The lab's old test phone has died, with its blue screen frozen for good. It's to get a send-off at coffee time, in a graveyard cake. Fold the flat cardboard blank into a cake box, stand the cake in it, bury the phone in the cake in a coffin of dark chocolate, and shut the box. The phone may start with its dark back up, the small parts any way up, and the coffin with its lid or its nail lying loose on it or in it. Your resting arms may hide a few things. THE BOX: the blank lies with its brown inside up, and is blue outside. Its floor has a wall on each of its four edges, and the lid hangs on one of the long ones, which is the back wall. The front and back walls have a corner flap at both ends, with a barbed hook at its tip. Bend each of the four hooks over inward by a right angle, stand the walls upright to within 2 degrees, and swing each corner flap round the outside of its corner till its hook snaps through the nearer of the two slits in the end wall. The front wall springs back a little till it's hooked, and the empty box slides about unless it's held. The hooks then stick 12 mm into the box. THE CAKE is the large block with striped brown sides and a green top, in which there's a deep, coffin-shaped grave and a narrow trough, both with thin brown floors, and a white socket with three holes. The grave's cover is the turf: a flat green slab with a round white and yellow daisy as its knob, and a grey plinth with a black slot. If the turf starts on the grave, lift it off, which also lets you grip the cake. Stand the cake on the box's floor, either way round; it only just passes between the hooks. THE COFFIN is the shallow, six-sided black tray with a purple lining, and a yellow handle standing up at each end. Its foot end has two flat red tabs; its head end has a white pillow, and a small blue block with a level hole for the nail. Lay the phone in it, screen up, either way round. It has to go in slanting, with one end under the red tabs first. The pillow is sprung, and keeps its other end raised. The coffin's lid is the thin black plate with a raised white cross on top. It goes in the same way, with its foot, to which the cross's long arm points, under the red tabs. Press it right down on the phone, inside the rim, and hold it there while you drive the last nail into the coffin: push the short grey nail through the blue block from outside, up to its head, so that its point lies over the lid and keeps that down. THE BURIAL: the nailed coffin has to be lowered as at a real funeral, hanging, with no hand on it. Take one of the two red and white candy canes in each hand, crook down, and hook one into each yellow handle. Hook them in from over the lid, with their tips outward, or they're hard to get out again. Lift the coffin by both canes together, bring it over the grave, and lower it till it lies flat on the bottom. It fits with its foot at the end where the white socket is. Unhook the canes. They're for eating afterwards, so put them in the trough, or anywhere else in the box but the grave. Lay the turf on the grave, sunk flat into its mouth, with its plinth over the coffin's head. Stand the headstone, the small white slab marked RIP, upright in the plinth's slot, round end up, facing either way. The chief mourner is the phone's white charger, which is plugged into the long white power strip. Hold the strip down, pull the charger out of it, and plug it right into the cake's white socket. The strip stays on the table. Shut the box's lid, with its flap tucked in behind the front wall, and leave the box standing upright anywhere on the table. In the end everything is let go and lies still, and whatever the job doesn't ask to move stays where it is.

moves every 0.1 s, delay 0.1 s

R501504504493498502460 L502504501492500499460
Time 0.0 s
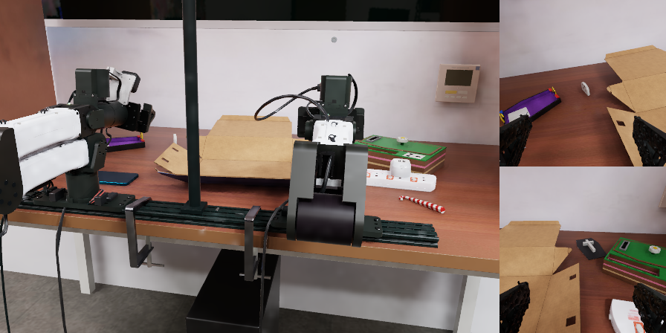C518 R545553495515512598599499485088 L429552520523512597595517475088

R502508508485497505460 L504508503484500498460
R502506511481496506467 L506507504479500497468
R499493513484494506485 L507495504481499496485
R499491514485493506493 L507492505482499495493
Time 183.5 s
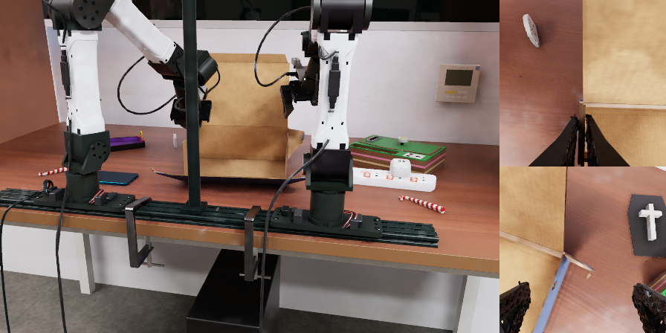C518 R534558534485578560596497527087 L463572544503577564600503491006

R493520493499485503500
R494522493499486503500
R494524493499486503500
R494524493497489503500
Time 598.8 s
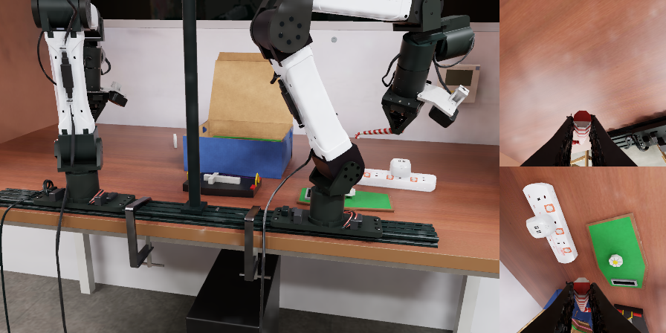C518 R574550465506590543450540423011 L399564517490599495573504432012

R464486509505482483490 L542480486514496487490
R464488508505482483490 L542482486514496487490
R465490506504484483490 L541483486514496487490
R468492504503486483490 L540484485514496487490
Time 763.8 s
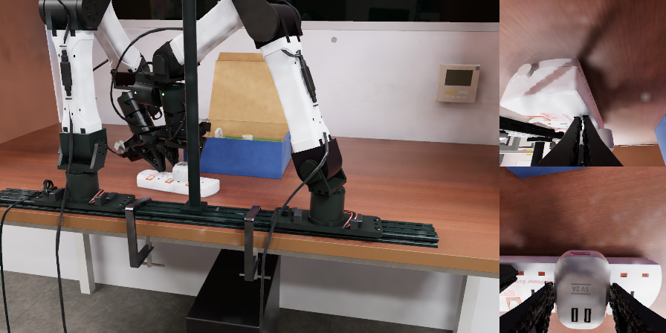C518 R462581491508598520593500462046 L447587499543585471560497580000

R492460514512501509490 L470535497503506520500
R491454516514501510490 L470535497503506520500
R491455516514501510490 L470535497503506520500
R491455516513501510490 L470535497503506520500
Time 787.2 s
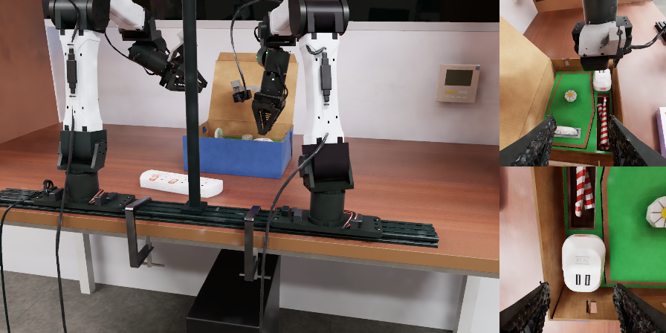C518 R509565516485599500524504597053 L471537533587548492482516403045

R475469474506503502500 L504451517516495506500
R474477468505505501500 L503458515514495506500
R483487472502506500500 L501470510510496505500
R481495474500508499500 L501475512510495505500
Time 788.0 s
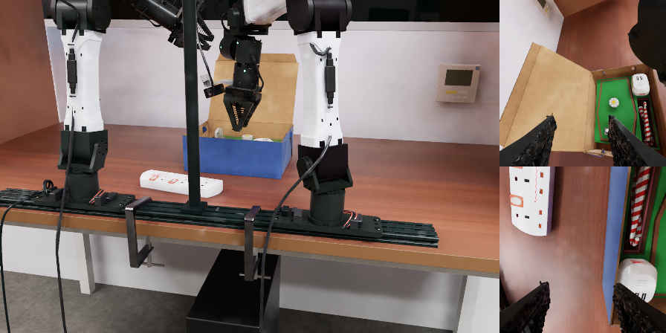C518 R492560498490600500524502597053 L476511543584553513485545412045

R473502485502509499500 L502489520509495506500
R466506484501509498500 L503485522512494506500
R474506487500508499500 L501489517509495505500
R473511492499509498500 L501490518510495505500
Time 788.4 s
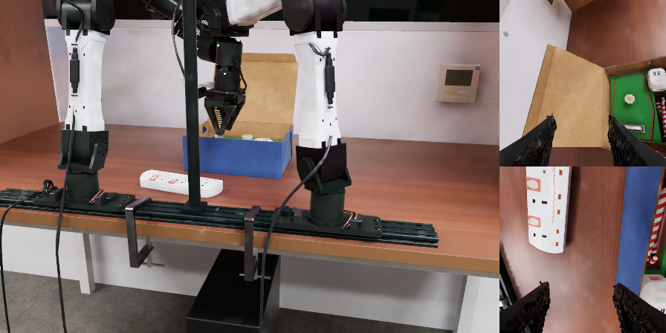C518 R482561493493600501527501596053 L477506548581555520485553416045

R468511495500509498500 L502491522512495505500
R461512496500509498500 L504491525514494506500
R467506498501507500500 L502494520511495505500
R467505501502508501500 L501498520512495505500
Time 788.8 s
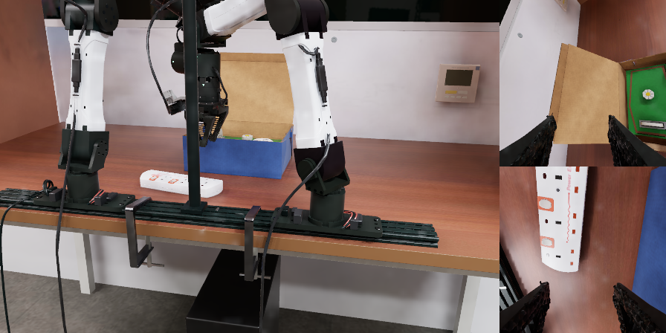C518 R473567489499600499531502595053 L479503553578555529486561422045

R463506503502507501500 L502500523513495506500
R459510503502507501500 L503503523514495506500
R467508501501506501500 L501507519510495506500
R472506503501506501500 L499515517508495506500
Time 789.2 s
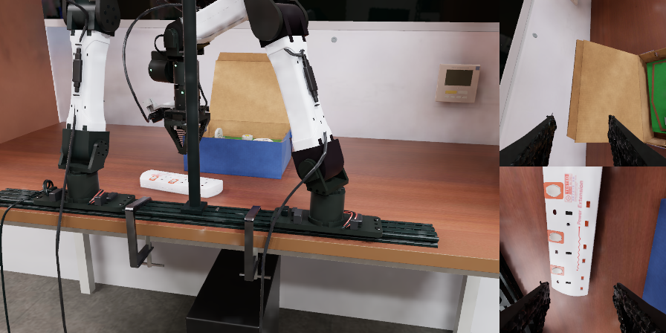C518 R464571489500600499533501594053 L481501558577552538487570430045

R474503505502506502500 L498520515507496506500
R475503504501505502500 L498522513507496506500
R479503502501504501500 L498516510507497505500
R482501503501503501500 L497510506506497505500
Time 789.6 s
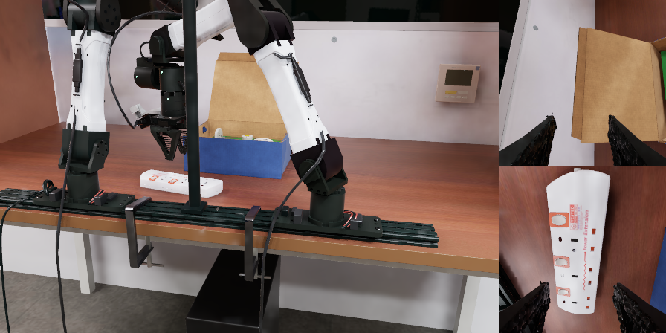C518 R457574490501600500536500593053 L482507563574552543486574434045

R484500503501503502500 L496505504506497504500
R486499502501503502500 L496503504506497503500
R487499502501503501500 L496504503506497503500
R487500502501503501500 L496502502506497503500
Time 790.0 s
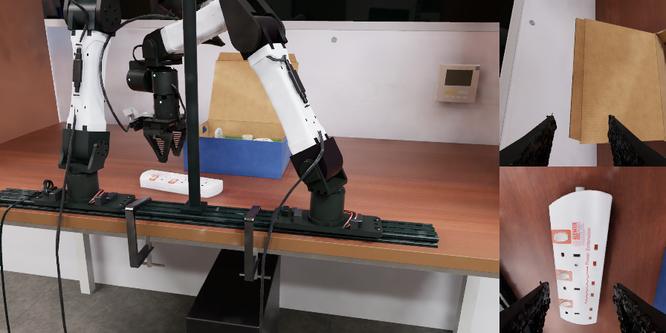C518 R452576491501600500537500593053 L483510566572552546485576437045

R487500501 L496500501506498503500
R490499501 L495497500506498502500
R492497501 L495495499505498502500
R494496501 L494495498504498501500
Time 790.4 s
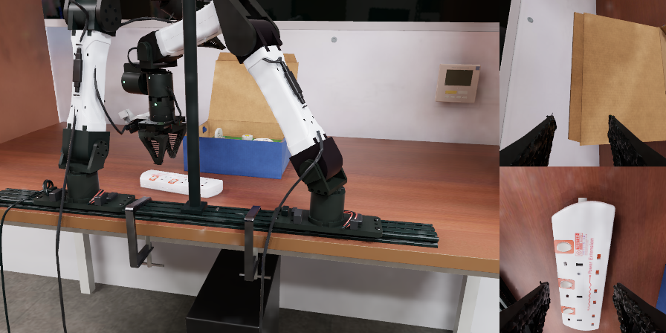C518 R450577491502600500538499593053 L483512567571552547484577438045

R495496501 L494493497504498501500
R495496501 L494493497504498501500
R495496501 L495493497504498501500
R495496501 L494493497504498501500
R495496501 L495492497504498501500
R495496501 L495492497504498501500
R496497501 L495492497504498501500
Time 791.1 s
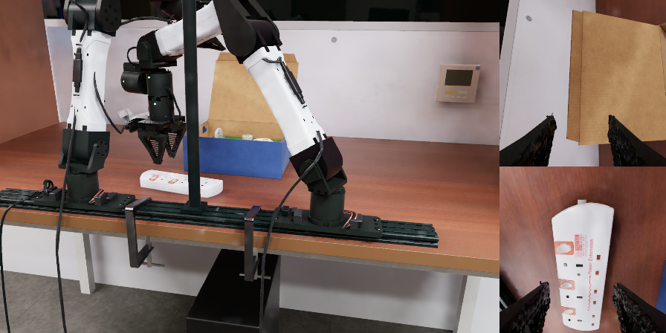C518 R450576491501600501539499592053 L483513567571552547484577438045

R497499500 L495492497504498501500
L495491497504499501500
L495491497504499501500
L495491497504499501500
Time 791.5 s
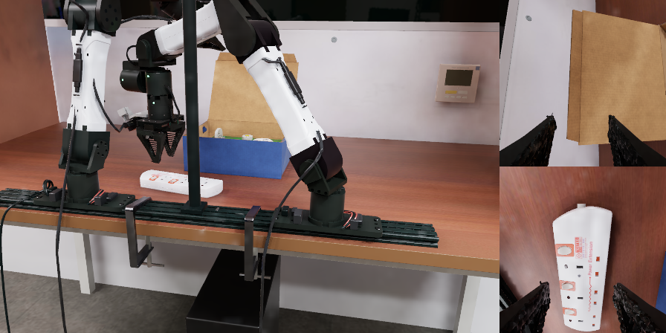C518 R449576491501600501539499592053 L483513567571552547484577438045

L495491497504498501500
L494490497504498500500
L493490497504498500500
L492490497504498500500
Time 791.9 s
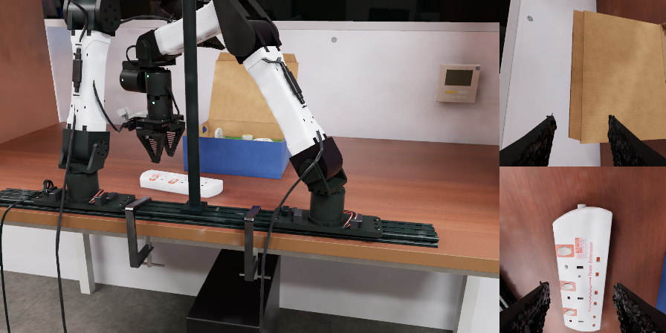C518 R449576491500600501539499592053 L483511566571552548484578440045

L492492498503498500500
L492493499503498500500
L492494499503498500500
L493494499503498500500
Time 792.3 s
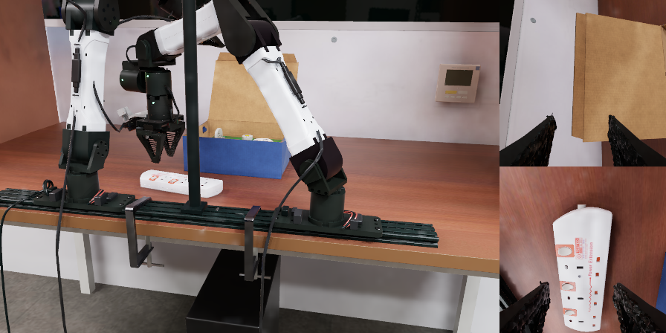C518 R449576491500600501539499592053 L483510566571551549484579440045

L494494498503498500500
L496497499502499501500
L498500500
L499502501
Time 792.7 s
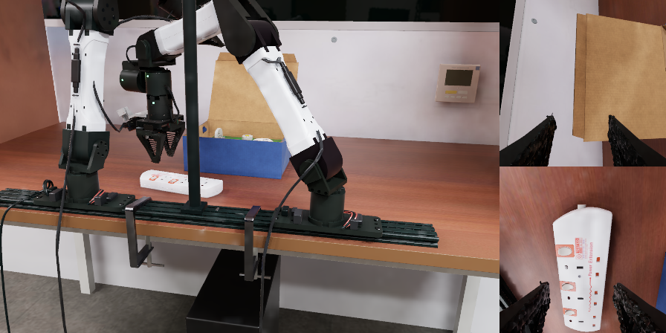C518 R449576491500600501539499592053 L483510566571551549485579441045

L497502501
L497502501
L497502500
L497501501
L497501500
L497501500
L497501500
L497501501
L497501501
L497501500
L497501500
L497501501
L497500501
L497500500
L496500501500499501500
L495499502500498500500
L494497503
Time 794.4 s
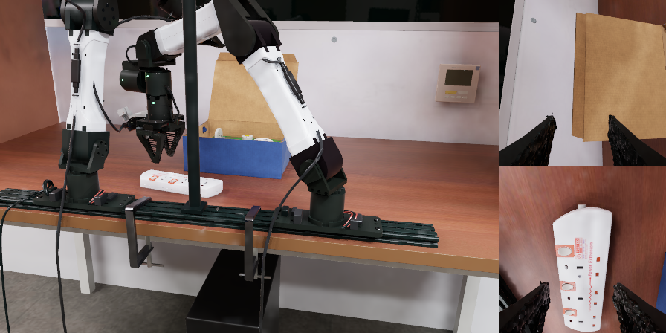C518 R449576491500600501539499592053 L483511566571551549484579440045

L494497503
L495497503
L496497502
L497497502
L497497502
L497497502
L496497502
L496497502
L497497502
L497497502
L497497502
L497497502
L497497502
L497497502
R499504500500500500535 L497497501
R498509500500500500535 L497497501
R499515499499500499517 L497498501
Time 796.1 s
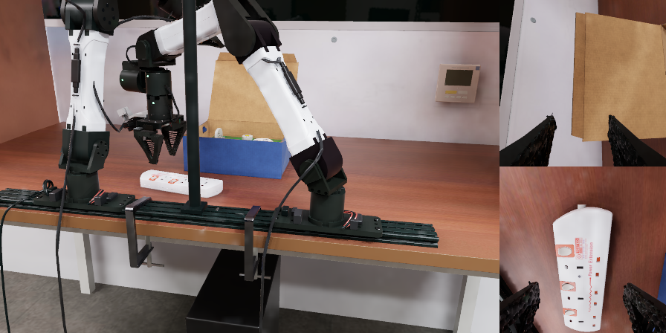C518 R449576491501600501539499592079 L483510566571551549484579440045

R499520499 L497498501
R502525498 L497498501
R505526496 L498498501
R508523495498500497500 L498498501
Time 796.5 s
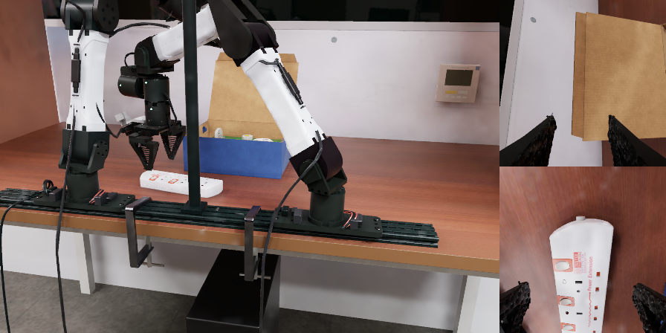C518 R447581493499600502539498592087 L482510566571551549485579440045

R507520495498500497500 L498498501
R506518495 L498498501
R507518495 L498498501
R508516495 L499498500
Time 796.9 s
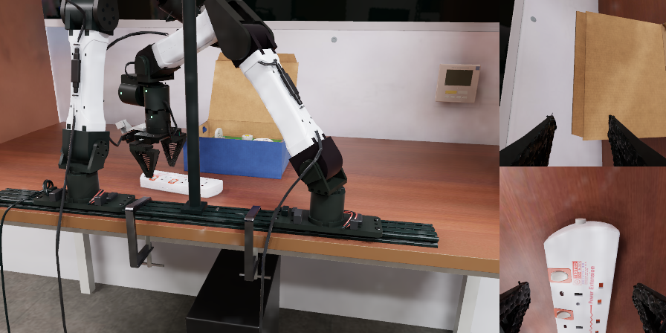C518 R447585492499600502539499592087 L482510566570551549485579440045

R507515495 L500498500
R507516496 L500498500
R507517496 L500498500
R508517495
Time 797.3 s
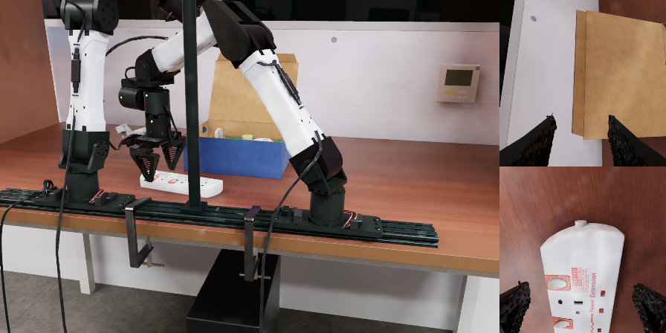C518 R447587492499600502539498592087 L482510566570551550485579440045

R508514495 L500498500
R508511495
R507509496
R507509496
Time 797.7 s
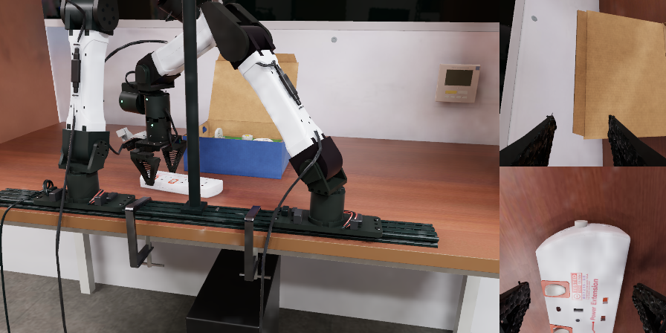C518 R447589492500600502539499592087 L482510566570551550485579441045

R507508496
R506508496
R507508496
R507509496
R507508496
R507508496
R507508496
R507508496
R507508496
R507508496499500498460
R505506497499500499460
R503503498500500499460
R503503498499500500460
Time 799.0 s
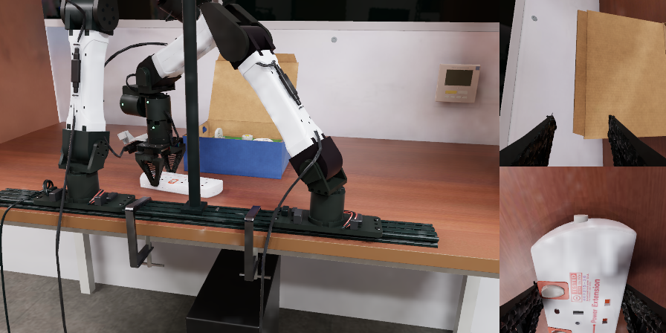C518 R448590492501600501539499592063 L482510566570551550485579441045

R503503498499500500460
R503503498499500500460
R503503498
R503503498
R502503498
R503503498
R503503498
R503503498
R502503498
R503503498
R503503498
R503503498
R502503498
R502503498
R502503498
R517502495499498500490
R532502491500497500490
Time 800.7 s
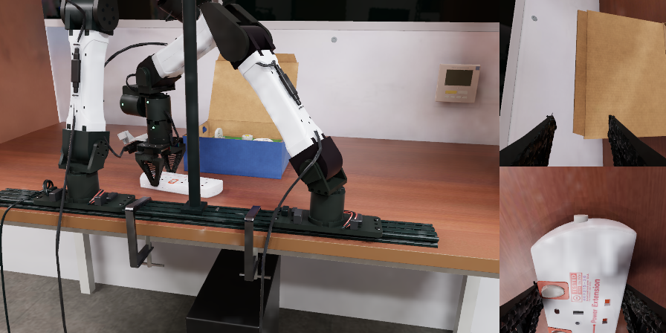C518 R448590492500600502539498592063 L482510566570551550485579441045

R531502489499496498490
R540501489498496496490
R544500491498495497490
R540500492498495496490
